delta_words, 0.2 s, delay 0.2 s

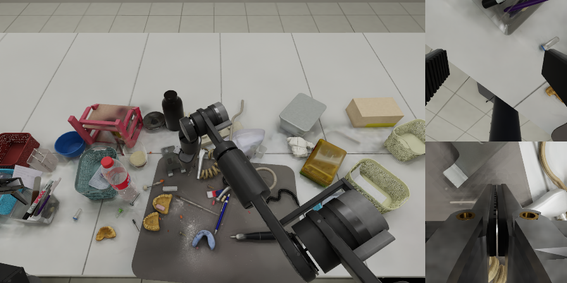R -77 745 417, -6 96 27, 40 -23 89, 1. L -526 607 200, -2 100 -8, 76 7 64, 74. Camera 771, 0 82 57, 100 0 0

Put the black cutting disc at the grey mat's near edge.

R up 3 near 1 ccw 1 close 1 L tipaway 0
